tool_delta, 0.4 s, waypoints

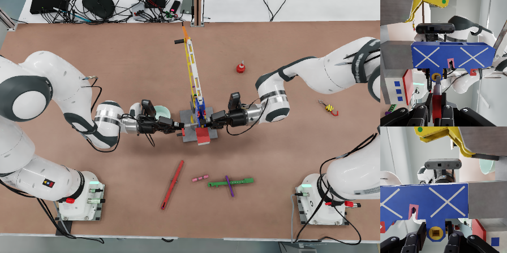R 33 870 367, -98 0 -18, 0 100 -2, 35. L -58 868 354, 99 -8 -9, -8 -100 3, 16. Camera 1060, -2 93 38, 100 3 0

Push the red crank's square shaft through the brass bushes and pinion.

R500500500500499499465 L498498496500501499484
